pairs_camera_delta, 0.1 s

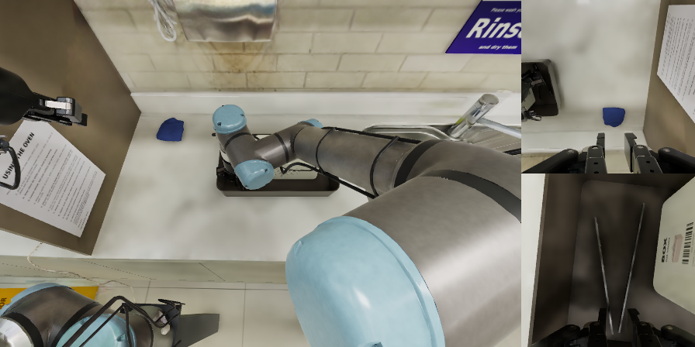R -67 26 820, 2 49 87, 99 -10 3, 26. L -346 -101 452, 3 2 100, -100 -3 3, 24. Camera 932, -1 -48 -88

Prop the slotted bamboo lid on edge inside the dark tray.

R: position x=+0 y=-13 z=-21 rotation rx=+0.2 ry=-0.1 rz=+0.0 grip=+1 | L: position x=+0 y=+0 z=+0 grip=+1
